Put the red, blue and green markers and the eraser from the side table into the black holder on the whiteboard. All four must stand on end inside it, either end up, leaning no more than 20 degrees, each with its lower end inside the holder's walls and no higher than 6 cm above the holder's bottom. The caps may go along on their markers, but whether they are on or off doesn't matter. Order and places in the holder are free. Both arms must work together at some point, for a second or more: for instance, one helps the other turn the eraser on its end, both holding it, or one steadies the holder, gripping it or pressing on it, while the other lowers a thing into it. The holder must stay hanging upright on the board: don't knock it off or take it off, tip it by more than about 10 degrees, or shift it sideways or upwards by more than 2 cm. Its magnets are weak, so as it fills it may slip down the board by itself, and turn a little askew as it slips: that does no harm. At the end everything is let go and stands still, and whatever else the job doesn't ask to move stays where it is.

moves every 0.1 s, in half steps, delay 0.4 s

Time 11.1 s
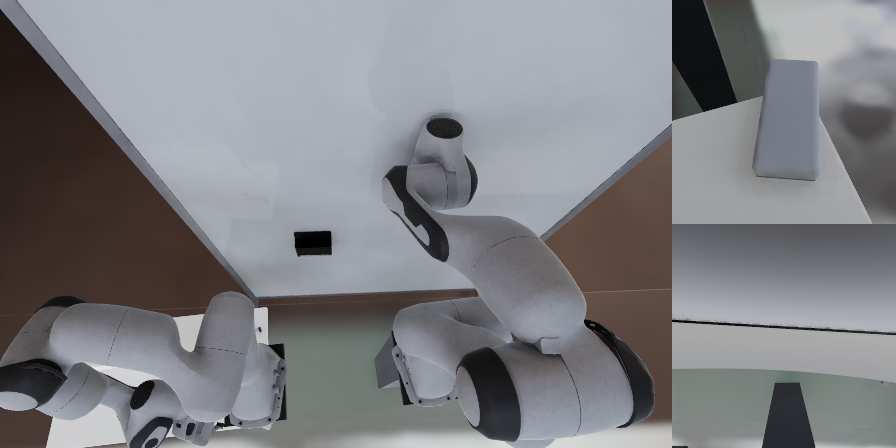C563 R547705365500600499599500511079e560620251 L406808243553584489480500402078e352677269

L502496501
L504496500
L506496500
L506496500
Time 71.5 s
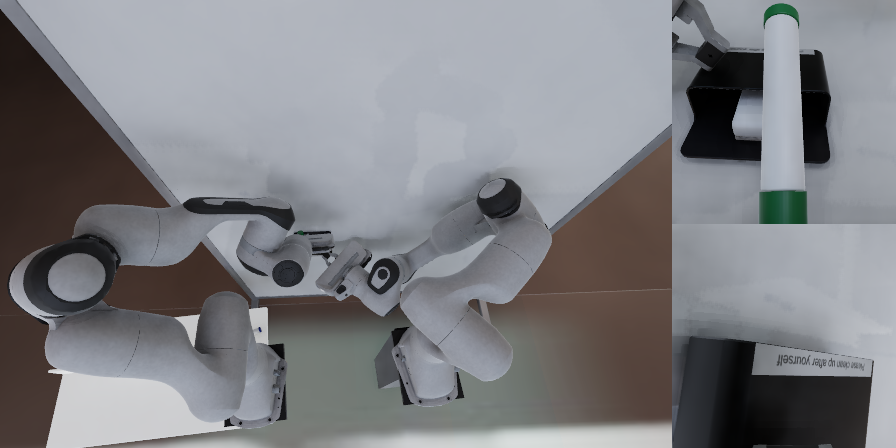C563 R481780362427508567434514426000e603696350 L465742360498573568400502495018e385630288

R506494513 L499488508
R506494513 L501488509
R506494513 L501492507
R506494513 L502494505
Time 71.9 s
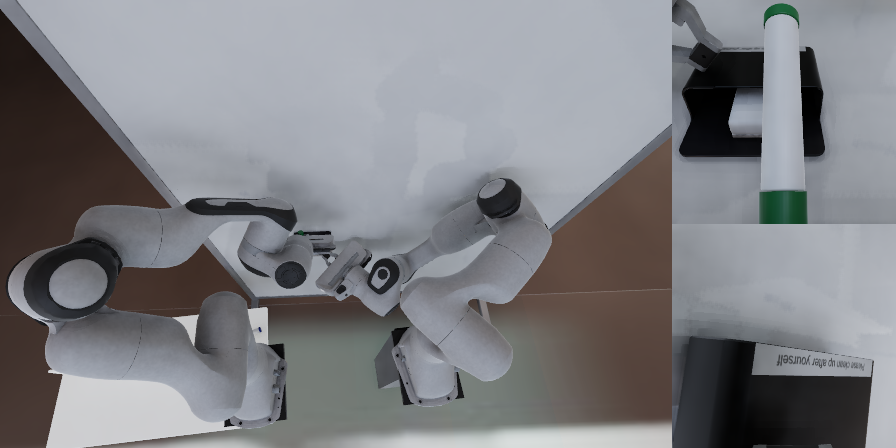C563 R481780362427508567434514426000e603696350 L464741360497574568400500495018e386629286

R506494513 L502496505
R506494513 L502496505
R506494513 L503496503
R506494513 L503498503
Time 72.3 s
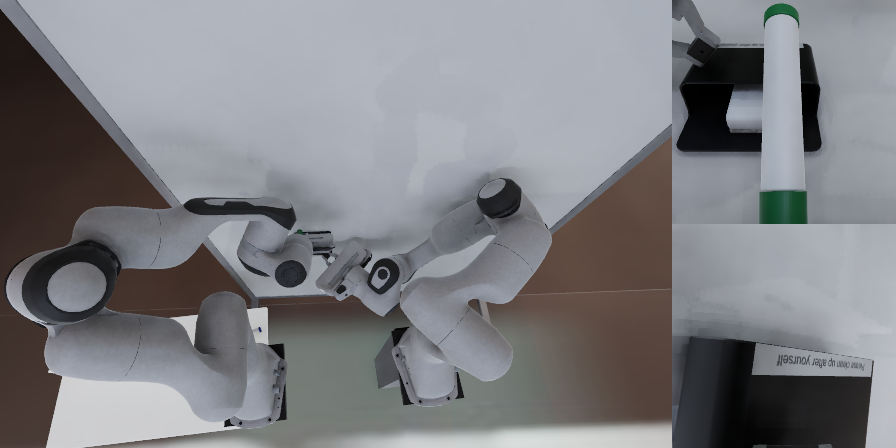C563 R481780362427508567434514426000e603696350 L464741360496573568400500494018e387629285

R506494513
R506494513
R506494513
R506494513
